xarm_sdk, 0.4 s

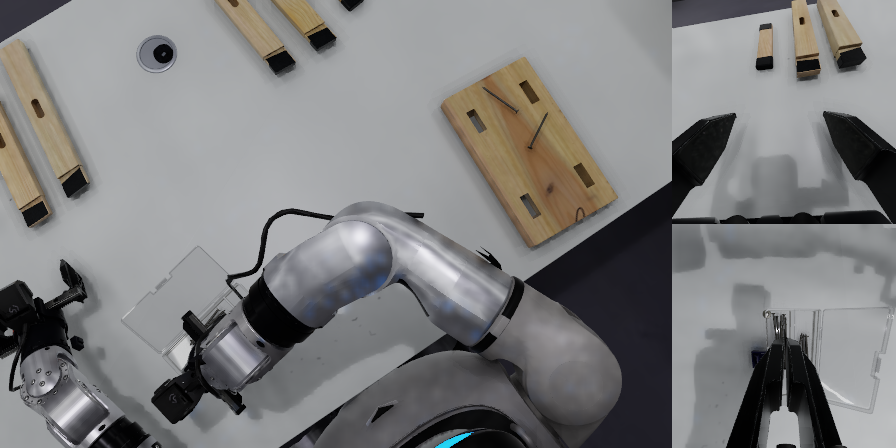R 197 151 55, 11 37 -92, 98 13 16, 1. L 415 278 32, 84 -1 -53, -8 -99 -10, 85. Camera 142 -9 773, 14 -10 -98, -58 -81 0
right.set_servo_cartesian([196.8, 150.6, 55.0, 170.0, -20.4, 101.1])
right.set_gripper_position(12)
left.set_servo_cartesian([414.8, 278.3, 32.5, -169.1, -57.0, -13.8])
left.set_gripper_position(850)

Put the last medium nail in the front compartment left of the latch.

right.set_servo_cartesian([193.3, 157.5, 51.8, 169.3, -20.8, 100.2])
right.set_gripper_position(0)
left.set_servo_cartesian([414.9, 278.5, 32.7, -169.1, -57.0, -13.7])
